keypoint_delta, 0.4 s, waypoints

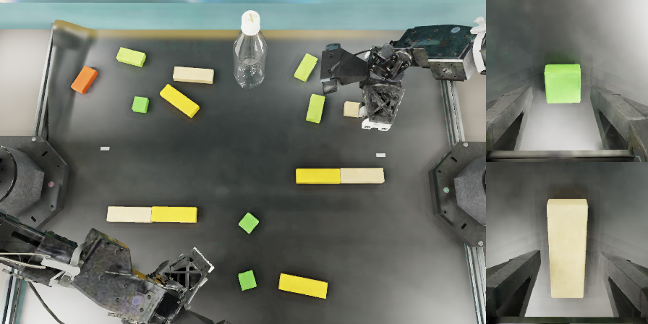R 245 674 308, -1 100 1, 13 -1 99, 42. L -121 672 -46, 1 100 0, -71 0 -71, 43. Camera 704, -1 96 27, 100 1 0

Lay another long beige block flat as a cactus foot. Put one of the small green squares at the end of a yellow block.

R502513499500499494501500503 L499513499497500498502500505
